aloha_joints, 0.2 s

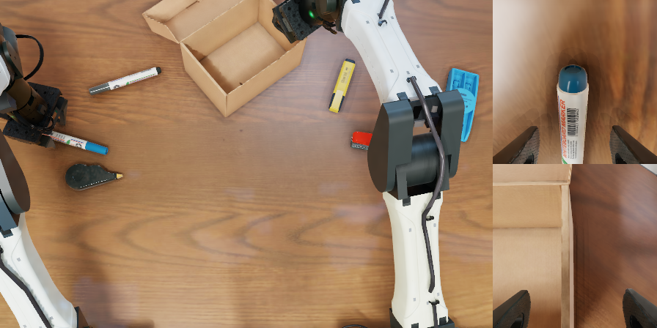R joints 12 143 130 -46 -15 -23, 588 -93 101, 44 34 -83, 61 -79 -1, 59. L joints 15 130 94 -59 7 -56, 391 342 21, -4 -13 -99, 95 -30 0, 46. Camera 22 23 914, 32 -3 -95, -3 -100 3
[0.265, 2.262, 1.637, -1.028, 0.123, -0.973, 0.51, 0.206, 2.504, 2.272, -0.797, -0.260, -0.396, 0.65]

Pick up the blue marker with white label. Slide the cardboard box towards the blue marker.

[0.255, 2.268, 1.599, -1.003, 0.124, -0.972, 0.50, 0.219, 2.534, 2.299, -0.782, -0.253, -0.386, 0.64]
